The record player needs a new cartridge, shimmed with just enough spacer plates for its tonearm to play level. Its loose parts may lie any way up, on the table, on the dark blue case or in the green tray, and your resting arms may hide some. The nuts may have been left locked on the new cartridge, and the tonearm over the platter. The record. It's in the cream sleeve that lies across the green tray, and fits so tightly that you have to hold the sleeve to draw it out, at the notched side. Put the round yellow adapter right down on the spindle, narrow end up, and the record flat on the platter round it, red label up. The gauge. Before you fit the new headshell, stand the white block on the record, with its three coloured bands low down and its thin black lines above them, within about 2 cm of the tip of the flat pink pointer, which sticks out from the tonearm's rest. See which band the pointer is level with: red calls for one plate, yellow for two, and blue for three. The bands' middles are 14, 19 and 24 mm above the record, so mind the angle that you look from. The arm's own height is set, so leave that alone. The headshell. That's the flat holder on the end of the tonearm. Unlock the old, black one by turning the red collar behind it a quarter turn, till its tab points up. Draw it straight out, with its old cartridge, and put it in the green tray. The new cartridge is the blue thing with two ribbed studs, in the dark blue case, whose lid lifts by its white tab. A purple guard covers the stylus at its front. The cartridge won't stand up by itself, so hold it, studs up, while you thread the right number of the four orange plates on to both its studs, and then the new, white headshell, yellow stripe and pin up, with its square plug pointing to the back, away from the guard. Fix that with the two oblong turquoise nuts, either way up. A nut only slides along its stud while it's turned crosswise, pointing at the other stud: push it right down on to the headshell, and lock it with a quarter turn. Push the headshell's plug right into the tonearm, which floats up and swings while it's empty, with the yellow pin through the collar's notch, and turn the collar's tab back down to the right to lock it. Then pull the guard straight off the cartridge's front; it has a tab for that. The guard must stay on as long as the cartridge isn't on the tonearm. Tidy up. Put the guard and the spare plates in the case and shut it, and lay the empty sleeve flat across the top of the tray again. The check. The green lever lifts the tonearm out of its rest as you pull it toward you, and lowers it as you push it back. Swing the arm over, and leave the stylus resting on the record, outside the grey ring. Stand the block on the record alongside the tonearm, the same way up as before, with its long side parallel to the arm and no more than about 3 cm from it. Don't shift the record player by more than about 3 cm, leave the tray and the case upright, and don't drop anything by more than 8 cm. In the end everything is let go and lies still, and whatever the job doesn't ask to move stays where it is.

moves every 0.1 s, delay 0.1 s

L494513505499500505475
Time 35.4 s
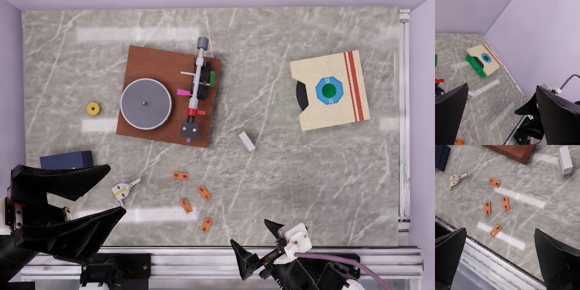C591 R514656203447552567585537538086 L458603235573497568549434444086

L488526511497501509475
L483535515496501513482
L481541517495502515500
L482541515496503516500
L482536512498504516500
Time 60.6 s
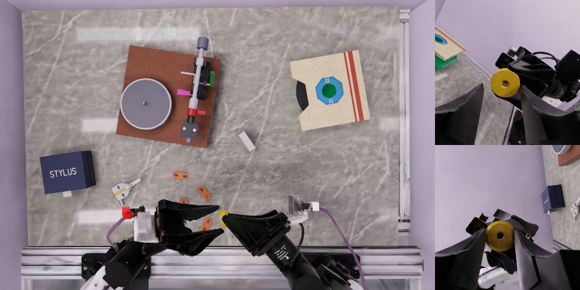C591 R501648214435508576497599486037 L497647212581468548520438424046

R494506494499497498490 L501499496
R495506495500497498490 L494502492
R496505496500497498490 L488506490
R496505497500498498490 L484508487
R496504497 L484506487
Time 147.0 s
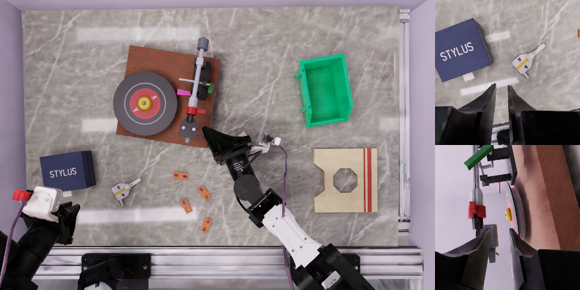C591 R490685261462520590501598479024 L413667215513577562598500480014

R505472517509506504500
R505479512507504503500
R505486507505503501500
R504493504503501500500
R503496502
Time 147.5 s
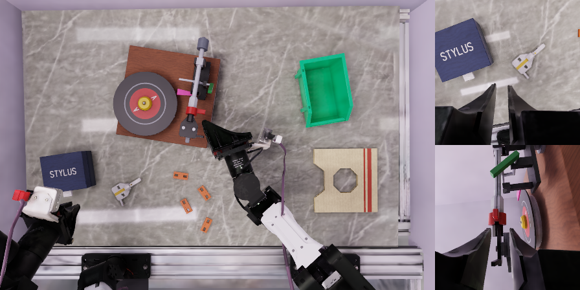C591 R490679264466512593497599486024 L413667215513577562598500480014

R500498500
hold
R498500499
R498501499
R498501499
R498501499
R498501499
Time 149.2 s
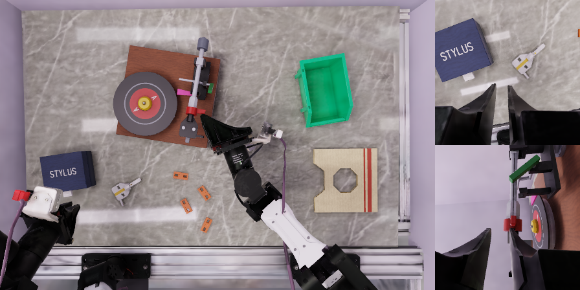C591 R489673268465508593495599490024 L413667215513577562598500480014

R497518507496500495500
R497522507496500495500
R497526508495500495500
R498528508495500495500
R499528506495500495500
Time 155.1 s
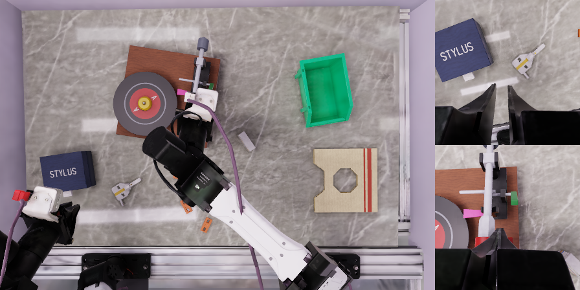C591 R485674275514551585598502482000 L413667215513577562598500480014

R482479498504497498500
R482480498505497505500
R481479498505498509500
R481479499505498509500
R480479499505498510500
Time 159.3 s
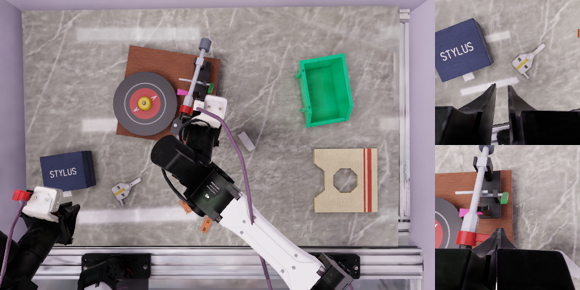C591 R489671272511548587598512481003 L413667215513577562598500480014

R485499506506501536534
R485497506506501537500
R486495506507501537500
R485492506508501537500
R485491506508500537500
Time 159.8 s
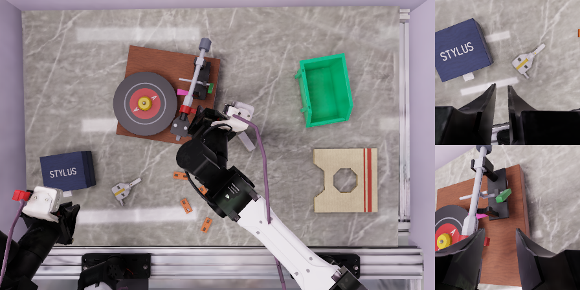C591 R491676272500545589586546477040 L413667215513577562598500480014

R485490506508500537500
R486490506507500537500
R487489505508500537500
R487488505508500537500
R487488504508500537500
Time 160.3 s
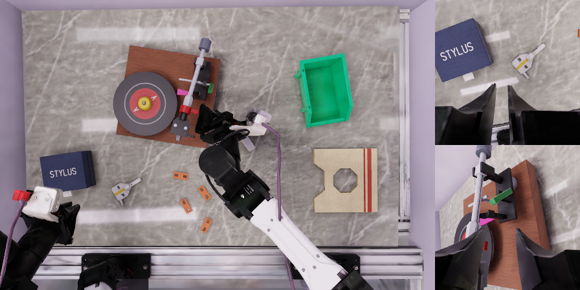C591 R493679273491538592565572477040 L413667215513577562598500480014

R488487504508500537500
R489486504508499536500
R490487504508499536500
R490487504508499536500
R489490503508499536500
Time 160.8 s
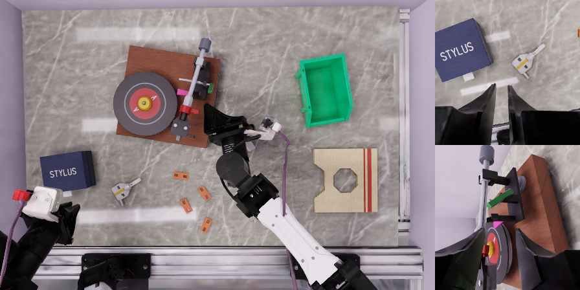C591 R494678274484527595535591479040 L413667215513577562598500480014

R490495503508499535500
R487502501506499531500
R484508499504498526500
R484507498503497520500
R485504498502497514500
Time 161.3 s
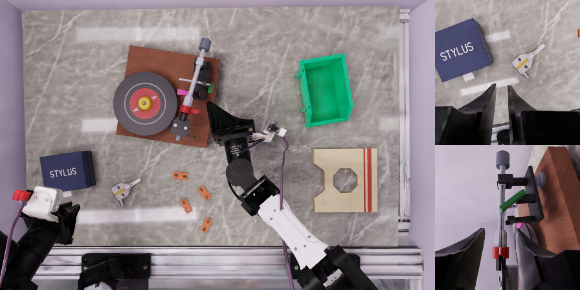C591 R494677274482516597507599485040 L413667215513577562598500480014

R488504498502497509500
R488507498501496505500
R488510497500496503500
R489513497499496502500
R489513497499496502500
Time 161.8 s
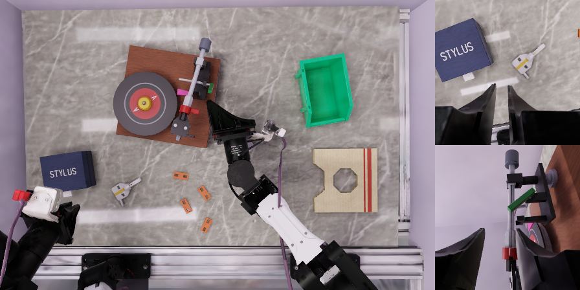C591 R493675275481511598498599488040 L413667215513577562598500480014

R491508497499496501500
R494501498500497501500
R497496499
R498495500
R500496500
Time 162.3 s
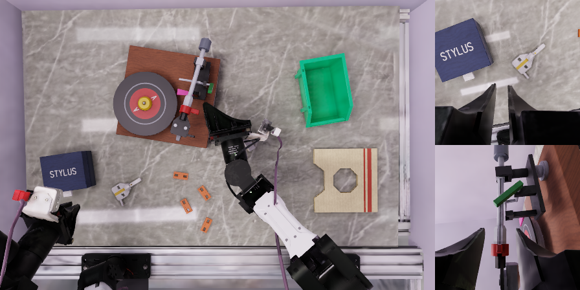C591 R491679274478513597498599487040 L413667215513577562598500480014

R500496501
R500496501
R500497501
R500497501
R500496501
R500497501
R500497501
R500497501
R500497501
R498497499501501501500
R495497498502501502500
R493497497502501503500
R491496497502501503500
R495497499502502503500
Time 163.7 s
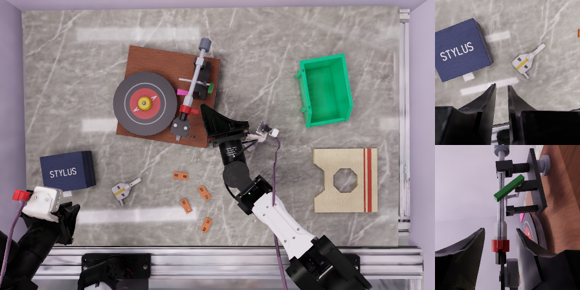C591 R489678273477512597497599487040 L413667215513577562598500480014

R496499500501502503500
R496502500501502502500
R496503500
R495504499
R494506499
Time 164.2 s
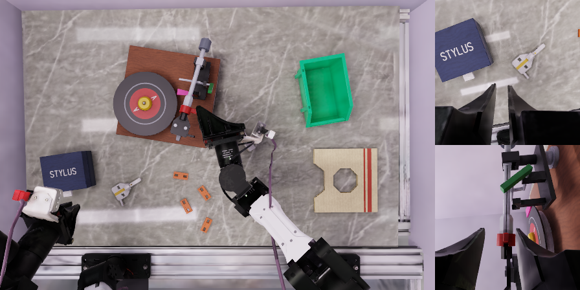C591 R486676272476510597496599489040 L413667215513577562598500480014

R497507500
R498508502
R500509502
R501509503
R501509503
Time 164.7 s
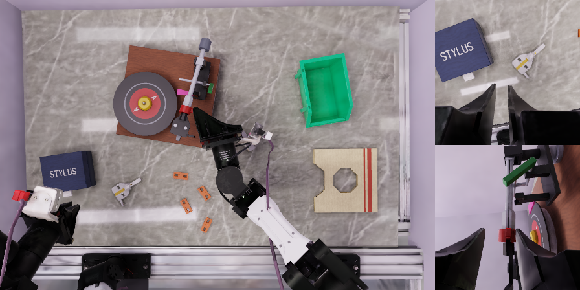C591 R485676271476509597495599489040 L413667215513577562598500480014

R501509502
R501508502
R501505501
hold
hold
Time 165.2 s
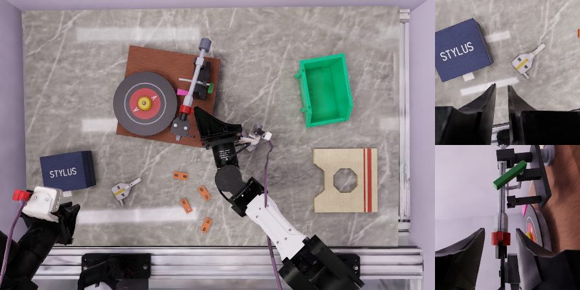C591 R485678272478510597495599489040 L413667215513577562598500480014

hold
hold
hold
hold
R500500500500500500460
R500500500500500500460
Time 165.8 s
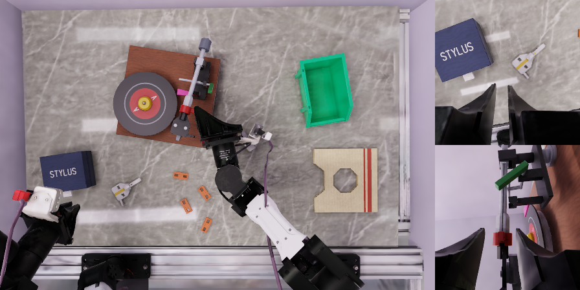C591 R485678272478510597495599489028 L413667215513577562598500480014

R500500500500500500473
R500499500500500500494
R500499500500500500494
R500499500500500500494
R500497500498500493494
R501495500496499485494
R501493500494498478494
R502491501493497472494
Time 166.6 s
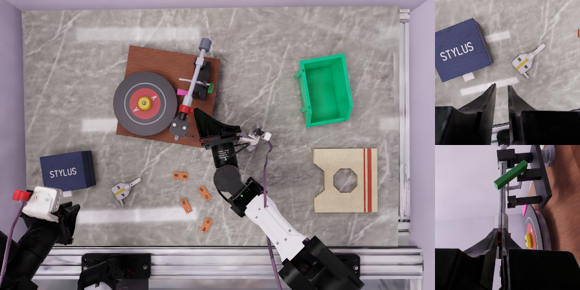C591 R485678272479512597499599488007 L413667215513577562598500480014

R502491500493497470494
R502491500493496469494
R502491499493496468494
R503491500493496468494
R503492499493496467494
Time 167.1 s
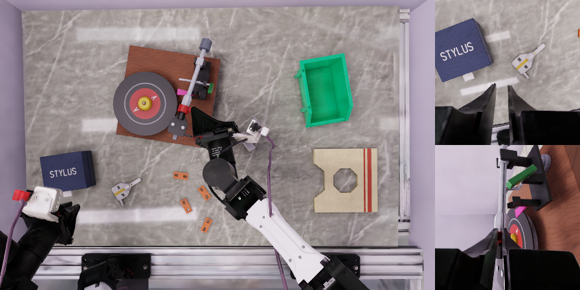C591 R484675272482526595529594480007 L413667215513577562598500480014

R504492499494496468494
R504493499494496467494
R505493499495496467494
R506494500496497467494
R505494500497497467494
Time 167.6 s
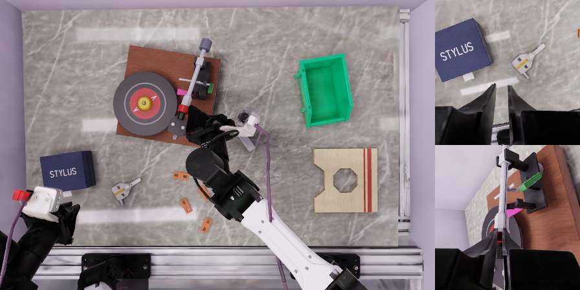C591 R483673273488540591561575475007 L413667215513577562598500480014

R505495500497497467494
R505496499497497466493
R505497499498497466493
R505497499498497466493
R505498499498497466493
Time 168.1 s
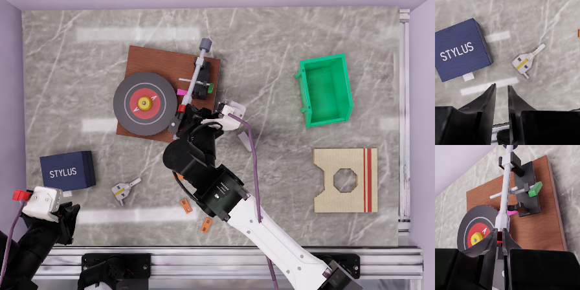C591 R481671274496545589581553476007 L413667215513577562598500480014

R505498499498497466493
R506499498498497466493
R506500498498497466493
R506500498498496465493
R507501497497496465493
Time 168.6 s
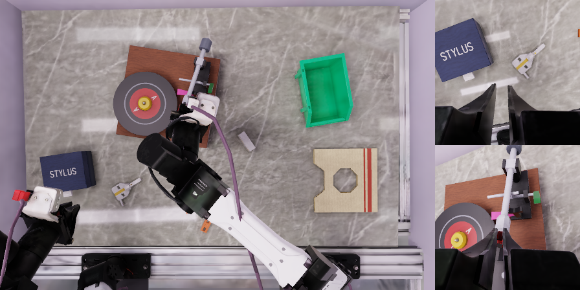C591 R478670275507547588595524480008 L413667215513577562598500480014

R509501497498498473493
R511502496498499480493
R513502496499500486493
R513502496499501489493
R512502496499501490493
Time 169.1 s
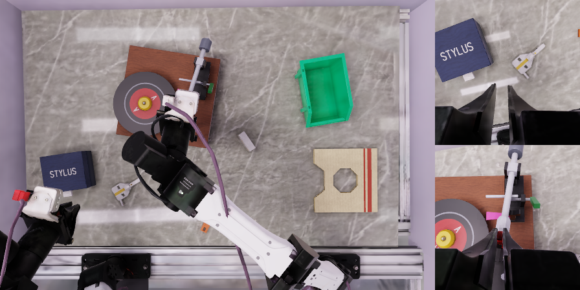C591 R477669275512546588599506484008 L413667215513577562598500480014

R512502496499501491493
R511502496499502492493
R509502497499502494493
R507502497499501496493
R503502498
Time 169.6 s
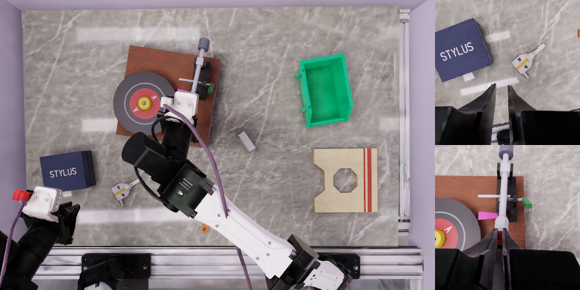C591 R479669274516545588598499483007 L413667215513577562598500480014

R501502499
R501502499
R501502499
R501502499
R501502499
R501502499
R501502499
R501502499
R501502499
R501502499
R501502499499500499524
R501502499499500499524
R501502499499500499521
R497499502501500503500
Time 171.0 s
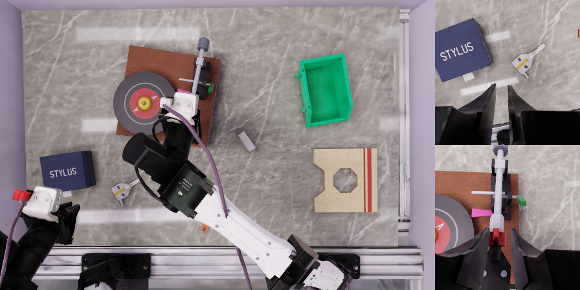C591 R481670273518546587598493483030 L413667215513577562598500480014

R495497504502501505500
R494497504502501505500
R494496504502501505500
R493493500502500505500
R493490496502500505500
R493488492502500504500
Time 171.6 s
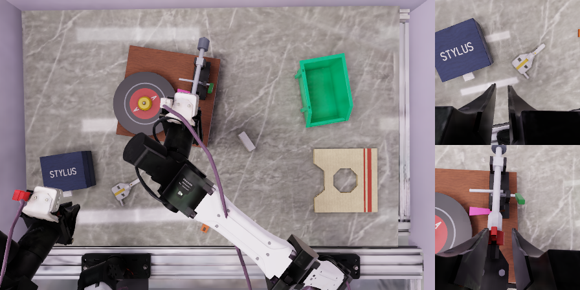C591 R481671273518547587598493483030 L413667215513577562598500480014

R493485489502500504500
R495482487502500503500
R498480487
R502482488500502503531
R503483489499502504530
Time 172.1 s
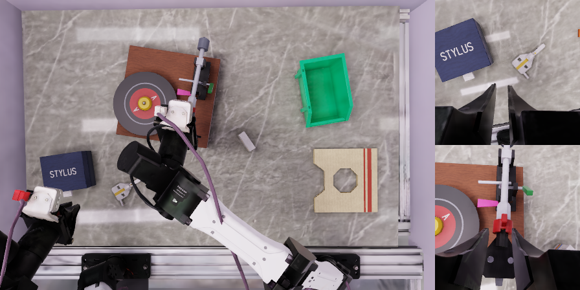C591 R478671269516547587599495484033 L413667215513577562598500480014

R504485490498503505523
R503490491497502505500
R502493490496502505500
R501495490496501505500
R499495492496500504500
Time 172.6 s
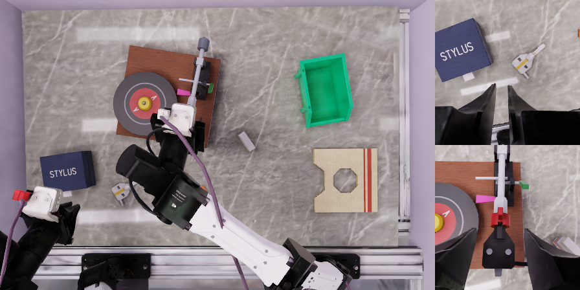C591 R479669267518549586598497481060 L413667215513577562598500480014

R498496493497499503500
R498495494497499503500
R498497495498499503500
R498497495498499502500
R498497496498499502500
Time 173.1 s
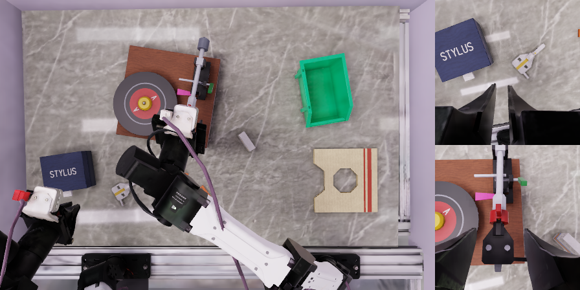C591 R479669266518550585598499480060 L413667215513577562598500480014

R499496497
R499496499
R500498500
hold
hold
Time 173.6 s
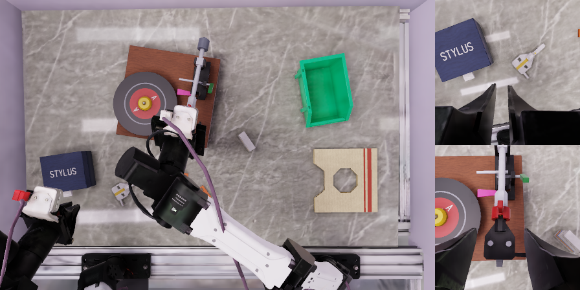C591 R478669265516552584598500481060 L413667215513577562598500480014

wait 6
R500505500498500500500
R500510499496501500500
R500512499495501500500
R500518499495501500500
R500527498495500498500
R500531498495500497500
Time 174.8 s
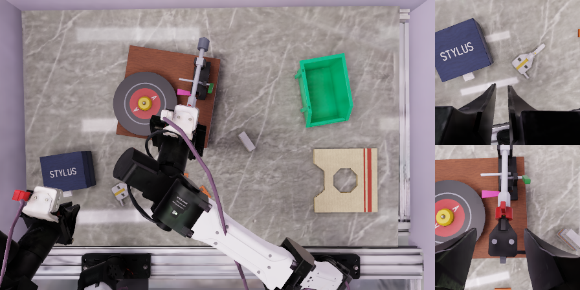C591 R477666264514553584598504481060 L413667215513577562598500480014

R501530498495500496500
R499525500497500498500
R499524501
R499525501
R499521501
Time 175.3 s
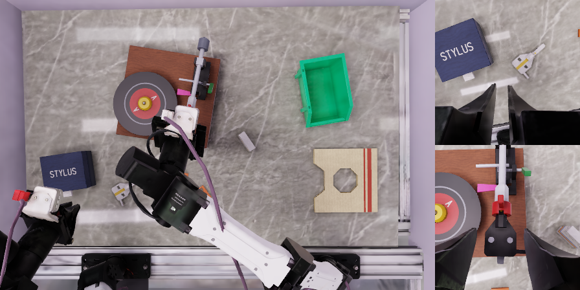C591 R478671264516555582598501481060 L413667215513577562598500480014

R498514501
R499512501
R499513501
R500513501
R500510500
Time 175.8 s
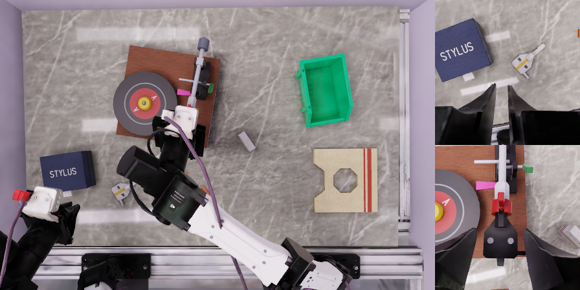C591 R477674264516556582598500481060 L413667215513577562598500480014

R500507500
R500505500
R500502501
R500502501
hold
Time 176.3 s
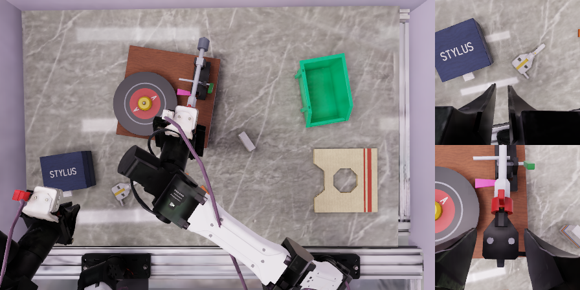C591 R477675264516556581598500481060 L413667215513577562598500480014

R501502500
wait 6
R501501501500500500495
R500501500500500500495
R500501500500500500494
R501500500499500500494
R501500500499500499495
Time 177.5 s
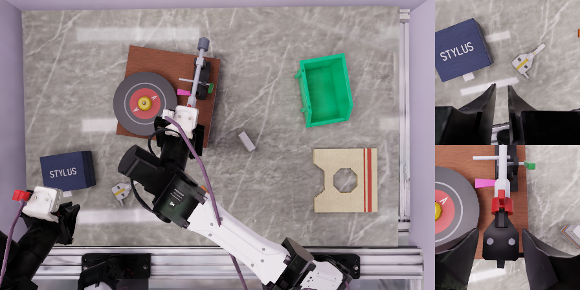C591 R477676264516556581598501481054 L413667215513577562598500480014

R501499500500500500494
R501499500500500499494
R501499500500500500495
R501499500500500500494
R501499500500500500494
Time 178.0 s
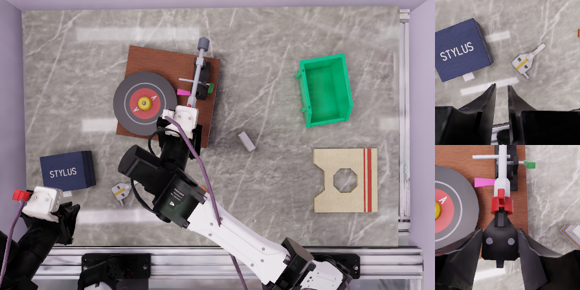C591 R477676264516556581598500481045 L413667215513577562598500480014

R500499500500500500494
R500499500500500500495
R500499500500500500507
R500498497
R499498493
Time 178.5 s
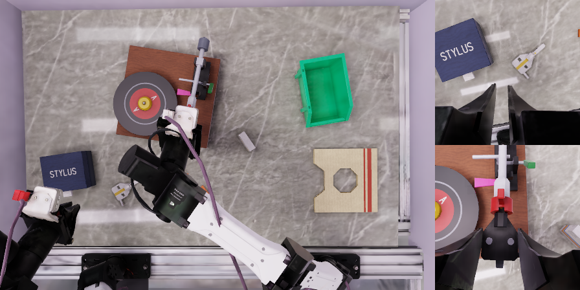C591 R477676264516556581598500481044 L413667215513577562598500480014

R499498490
R498498487
R499497485
R499497483
R498496478
